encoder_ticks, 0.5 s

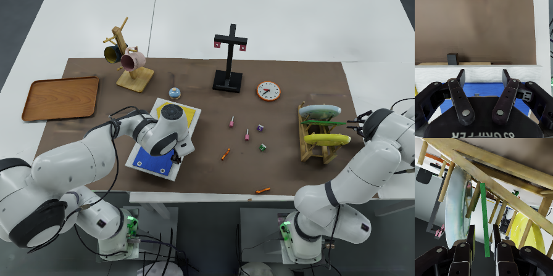R joints -33 34 -26 -102 56 63 6, 423 -642 112, 16 96 -22, -94 8 -35, 23. L joints -41 -22 -15 -150 -7 129 63, 266 122 104, -1 1 -100, -96 29 1, 66. Camera -168 -4 1145, 44 1 -90, 2 -100 0
1667,2434,1757,884,2680,2768,2118,23,1585,1800,1881,345,1964,3511,2765,66

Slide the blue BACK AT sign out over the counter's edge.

1667,2434,1757,884,2680,2768,2118,22,1579,1787,1889,325,1963,3526,2764,66
